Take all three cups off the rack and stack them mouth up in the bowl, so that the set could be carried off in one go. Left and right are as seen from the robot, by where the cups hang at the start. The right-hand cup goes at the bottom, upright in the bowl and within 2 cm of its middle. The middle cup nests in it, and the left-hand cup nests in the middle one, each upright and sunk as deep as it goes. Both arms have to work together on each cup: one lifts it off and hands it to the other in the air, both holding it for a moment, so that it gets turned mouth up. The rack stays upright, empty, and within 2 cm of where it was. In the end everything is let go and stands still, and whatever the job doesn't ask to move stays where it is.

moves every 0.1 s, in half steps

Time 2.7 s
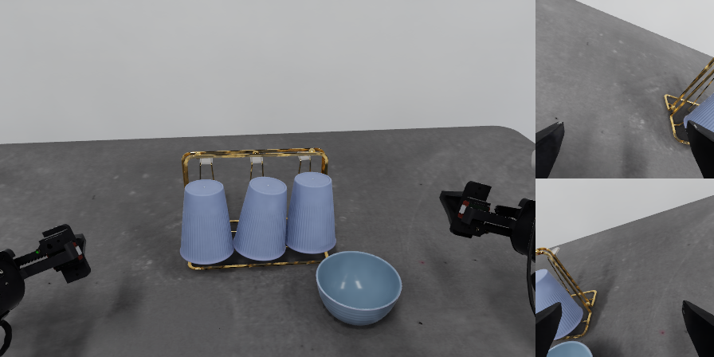C530 R566577371473524593592536517089 L433587359505533594593463508089

R477500508495488491500
R456498518490478483500
R443492525488472477495
R443488525490470477495
R443490525490470477494
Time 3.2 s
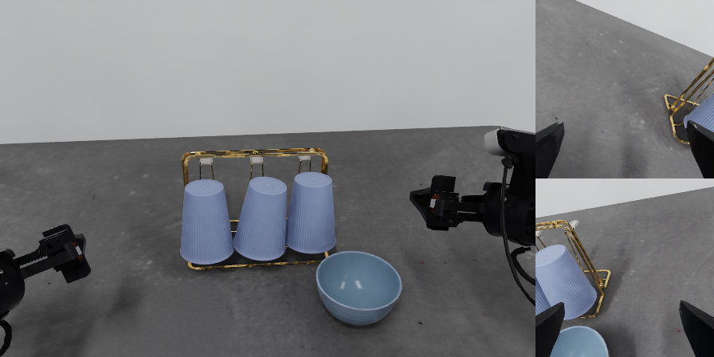C530 R555578375461538584592525531084 L433587359505533594593463508089

R442492523490470477500
R442492523490470475500
R444496523488470475500
R444498523486468475495
R442500521486468477495
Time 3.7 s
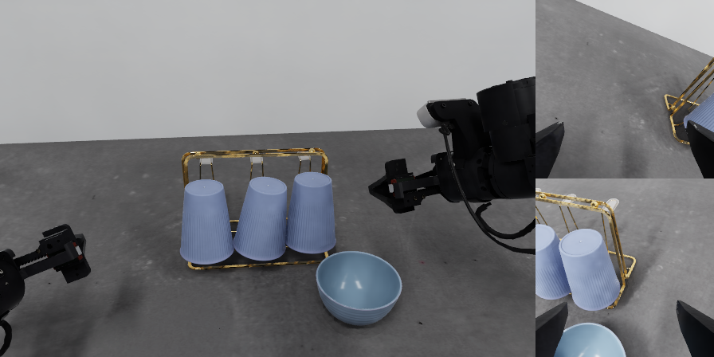C530 R542576380451554569585513550079 L433587359505533594593463508089

R446500519486470479495
R454500516488476481500
R465500511492480483500
R479502506495488489500
R484502504495490493500
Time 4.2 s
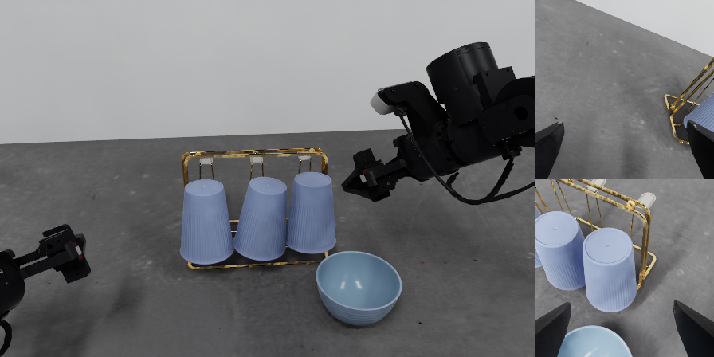C530 R533576383449565557578507562075 L433587359505533594593463508089

R481500506495490493500
R479500508495488493500
R481500506495490493500
R484500504495490493500
R484500504497492494500
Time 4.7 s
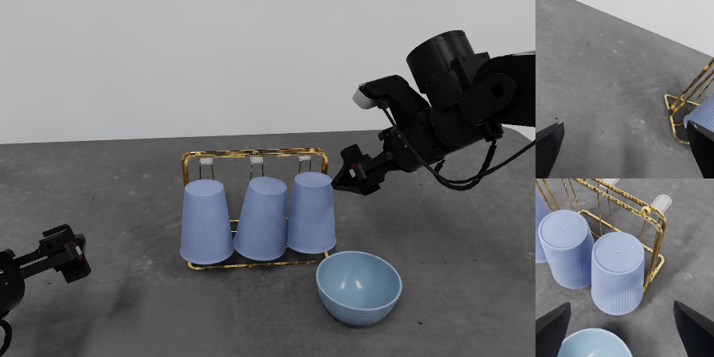C530 R529576385449569551574505568075 L433587359505533594593463508089

R484500504497492494500
R489500505496494496500
R498500504
hold
hold
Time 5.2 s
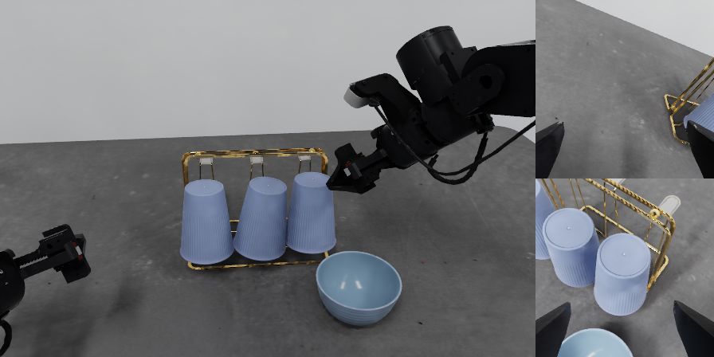C530 R528576385449571548572504570075 L433587359505533594593463508089

hold
hold
hold
hold
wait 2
R484520517498498502500
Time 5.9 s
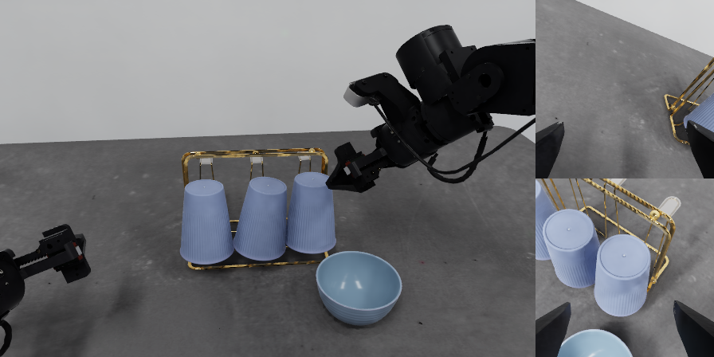C530 R527576385449572547571505570075 L433587359505533594593463508089

R471540533495496506500
R462548541495494506500
R462544539497494506500
R465538533
R465532529
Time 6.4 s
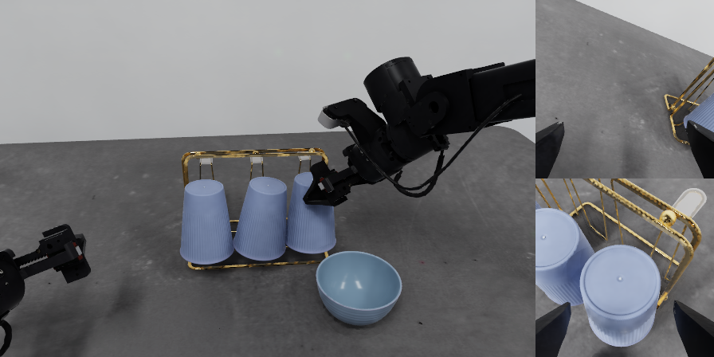C530 R520588393446573542568509572075 L433587359505533594593463508089

R474520520
R483512512
R491504509
R493504505
R498502504502502500460
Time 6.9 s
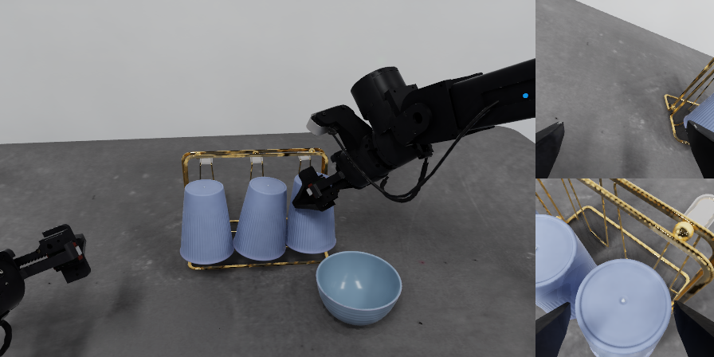C530 R517591395445572542568509573070 L433587359505533594593463508089

R498500504502502500460
R500502502500502500460
R500502502500502502460
R498502502500502502460
R500474498
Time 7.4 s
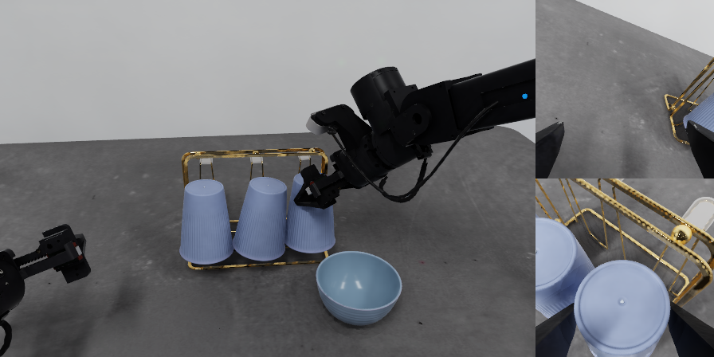C530 R517590396445572543568509573064 L433587359505533594593463508089

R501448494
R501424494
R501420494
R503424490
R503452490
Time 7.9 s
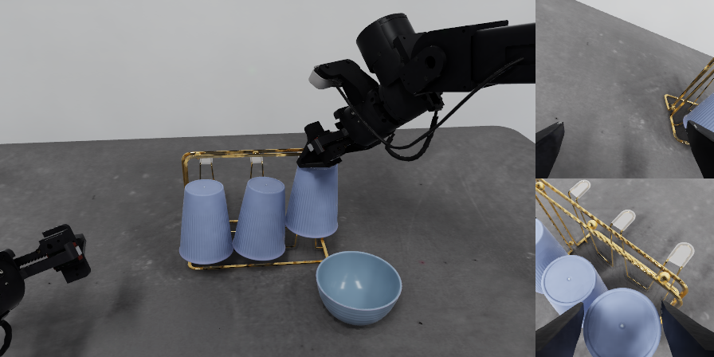C530 R517573395444570544568509573046 L433587359505533594593463508089

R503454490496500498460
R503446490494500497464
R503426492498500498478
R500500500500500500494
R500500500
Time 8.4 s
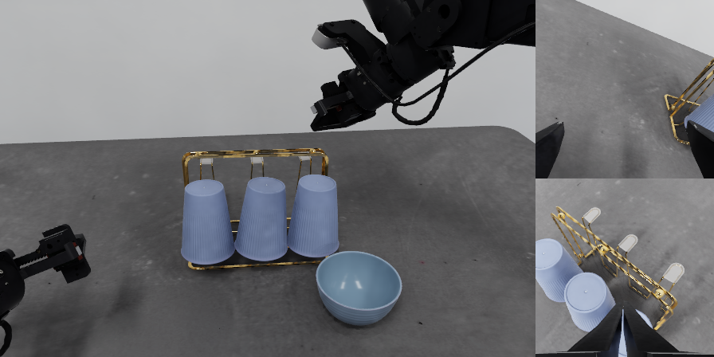C530 R516562395444569545568508573000 L433587359505533594593463508089

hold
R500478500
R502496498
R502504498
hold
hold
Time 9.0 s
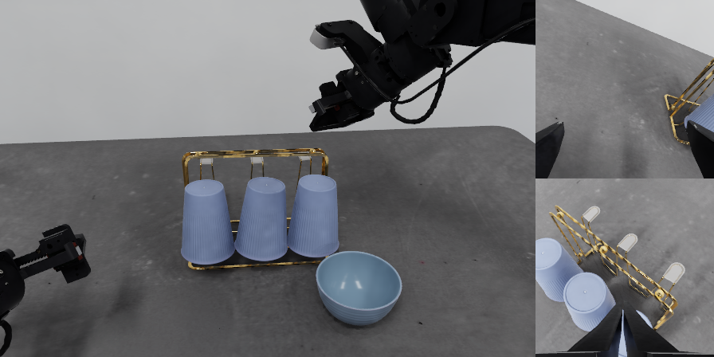C530 R516562395444570544568509573000 L433587359505533594593463508089

hold
hold
hold
R511522485502506498524
R523544472504514496524
R518534480504512498517
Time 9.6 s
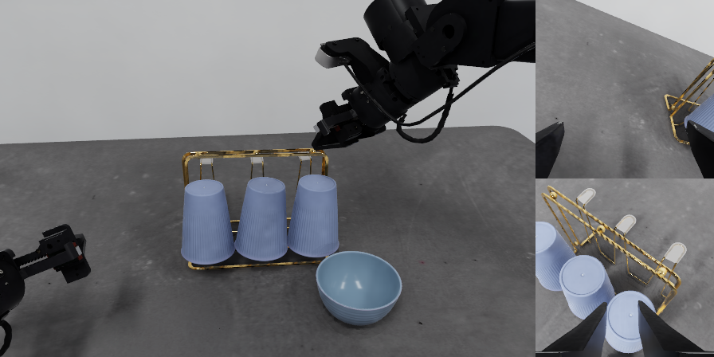C530 R519568391448572546571507570022 L433587359505533594593463508089

R515526487506510499527
R515526485506510499525
R518532480504512496514
R511518491502508498500
R509514495502506500525
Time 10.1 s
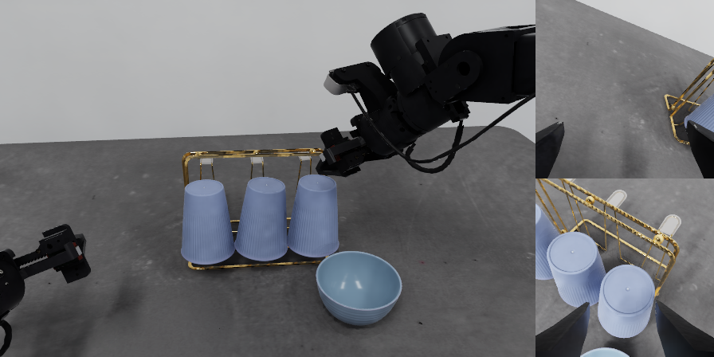C530 R522573387452571551576505565052 L433587359505533594593463508089

R509514493504506500525
R509518491502506498514
R507512493502506498500
R505510494502506498500
R507510495
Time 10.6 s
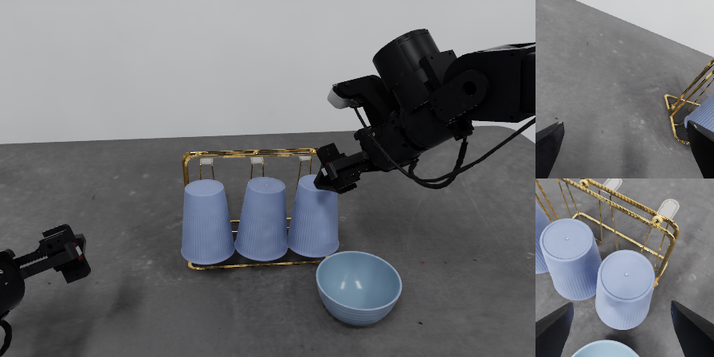C530 R524577385455571553578503562071 L433587359505533594593463508089

R507512495504504500500
R507510495
R502504496
hold
hold
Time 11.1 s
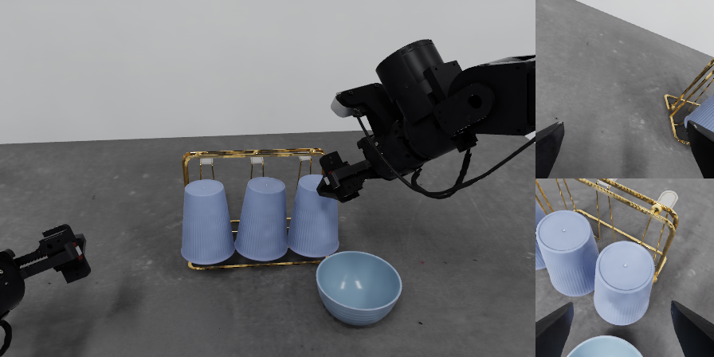C530 R525578384455571555579503561071 L433587359505533594593463508089

hold
hold
R493516515498502502500
R483532529496502504500
R479540532496502504500
R477534530497500506500
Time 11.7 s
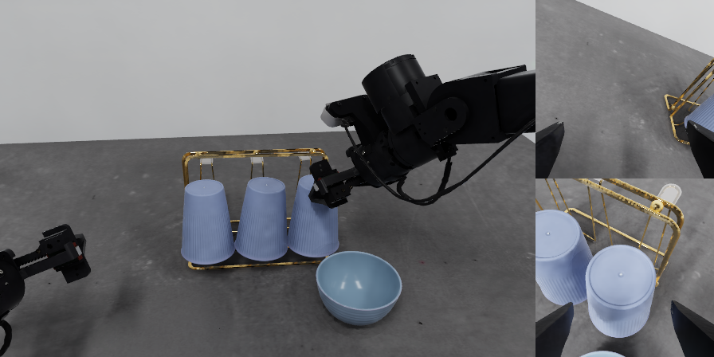C530 R523584388456572554580505560071 L433587359505533594593463508089

R479528526
R480526524
R484522519
R489512513
R491504507
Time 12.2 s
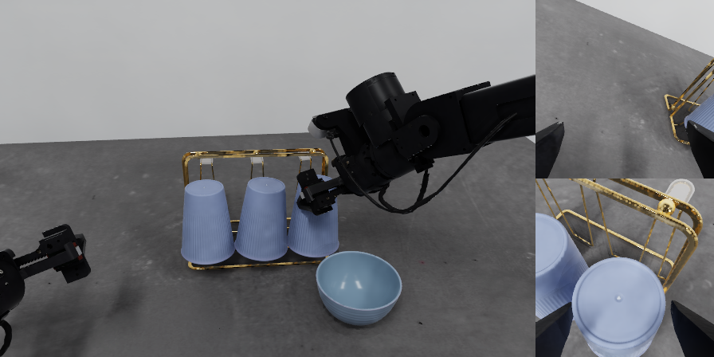C530 R519590393455571554580506559071 L433587359505533594593463508089

R493502505
R496502504500500500460
R496498502500500500460
R498498502500500500460
R498498500500500502460
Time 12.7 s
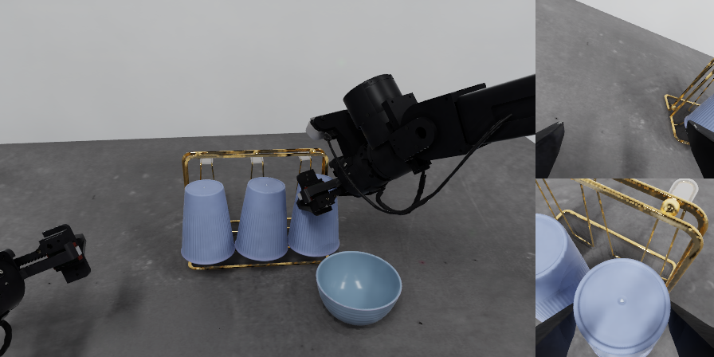C530 R519591393455572553580506559064 L433587359505533594593463508089

R498498502500500502460
R500470500
R500444500
R500422498
R500424496
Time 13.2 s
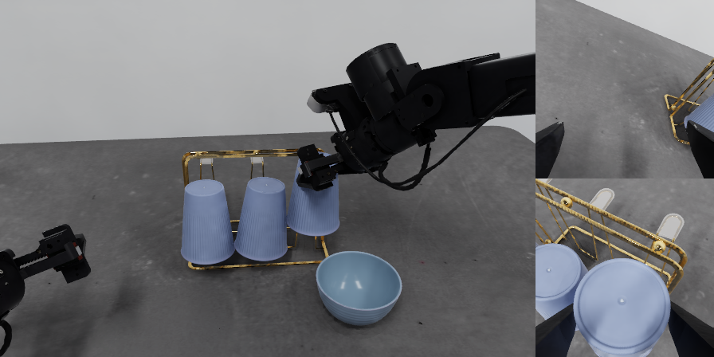C530 R518580394454570554580506559064 L433587359505533594593463508089

R503428494
R503456494
R503454494
R503444494
R500424496
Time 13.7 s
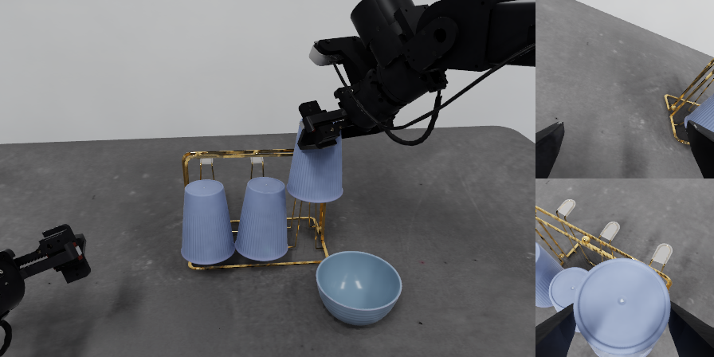C530 R518564394454570554580507559064 L433587359505533594593463508089

R501450494
R501470490489500511490 L518486506506510501495
R499474486480500524490 L537472510514520501495
R497476486475500534490 L549458513520526500492
R494486483474500538490 L549454515520528500494
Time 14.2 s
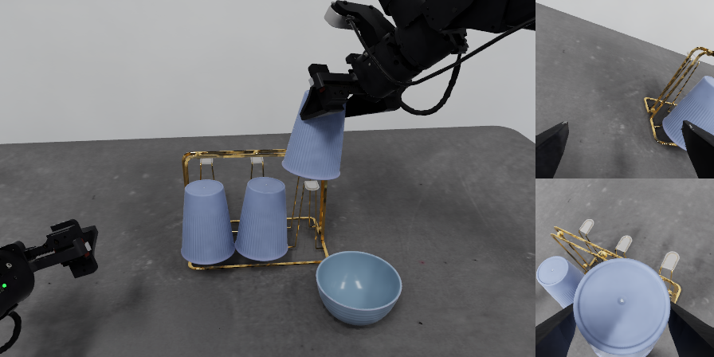C530 R518556392446569549579521557064 L438584360514528595593463497082

R493496485474500538490 L549456515520528502492
R493498485474500540490 L551454515522528502494
R491496487476502540490 L551450513524528500492
R491494485476502540490 L549450513522526500494
R491494487476500540490 L551450513522528500492
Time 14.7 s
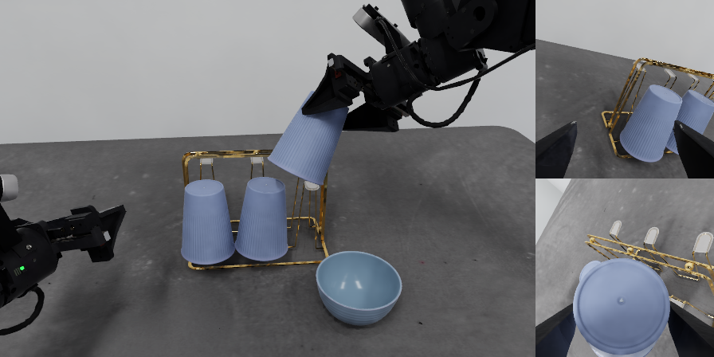C530 R518556389427558536568557547064 L451576363536514592589466471069

R493492487476500540490 L551448513522528500494
R491492487476500540490 L551446511524528500492
R491490487478500542490 L551446511524528500494
R493490487478500542490 L549448511524528500492
R495488487478500540490 L549448511524528500494
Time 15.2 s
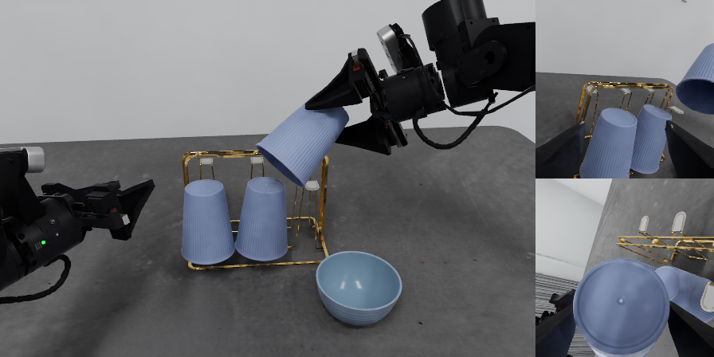C530 R517556386413539529547582531064 L462567366555502584580472448056

R493486487478500540490 L549448509524528500492
R493488487478500540490 L551448509524528500495
R495488489478500540490 L551448509524528500492
R497486490478500540490 L549450509524528500494
R497484490478500540490 L549452509522528500492
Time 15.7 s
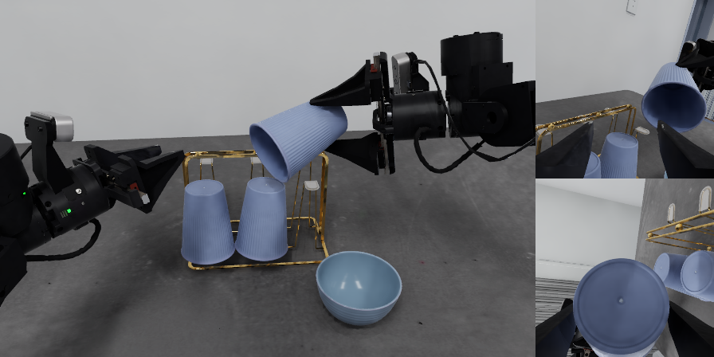C530 R516556384405517525520597513064 L473557370572490569567481428044

R497484488478500540490 L550452507522528500495
R497484488480500538490 L546458506520526500492
R499486490483500533490 L538464504518522500494
R499486490487500527490 L532472503514518499500
R499488494492500517490 L520482502510510501500
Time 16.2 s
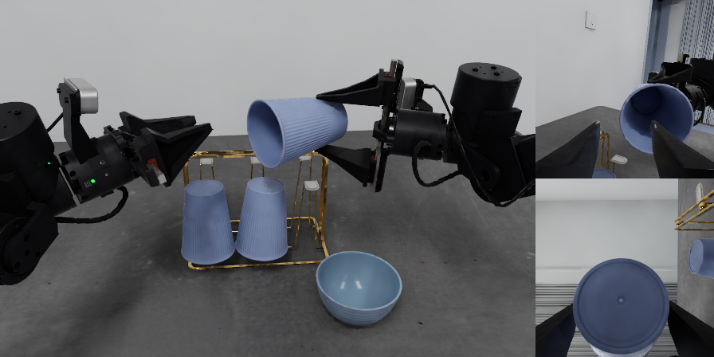C530 R515554382403496525496600498064 L482550371582482554553491416035

R501492494495500514490 L516486502506508501495
R500496496495500512490 L516486503506508501495
R500498496495500512490 L516488503506510501500
R500496496495502512490 L514488503506508501500
R500496496495502512490 L514490503504508500500
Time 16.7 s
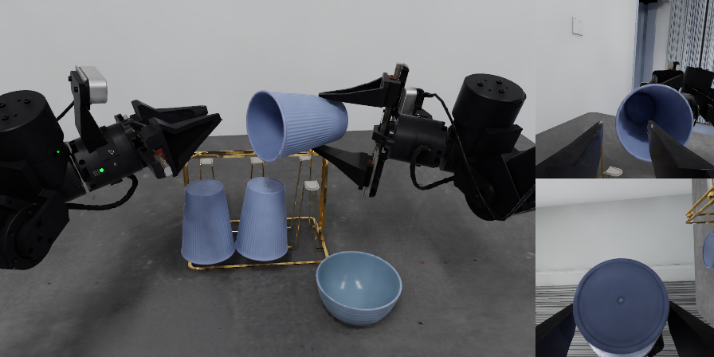C530 R515553381404489525487599493064 L485547372585480548548496412031

R500496496495502512490 L514490503504508500500
R500498496495502510490 L514490501504508500500
R500498498497500506490 L510494501
L506498501
hold
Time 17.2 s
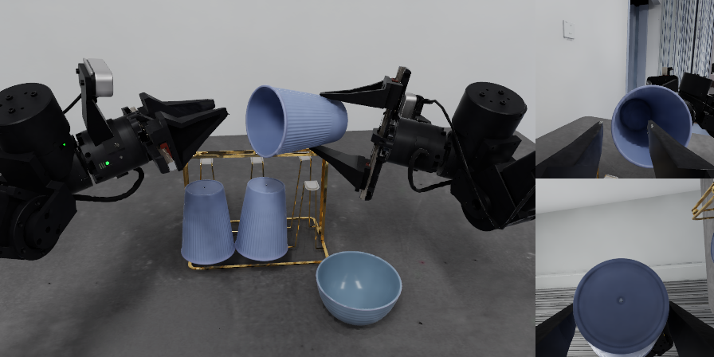C530 R515553381405485526482598490064 L487545372587479544545498411031

hold
hold
L524508520498504502500
L545516536498506504500
L535514529
L532510527
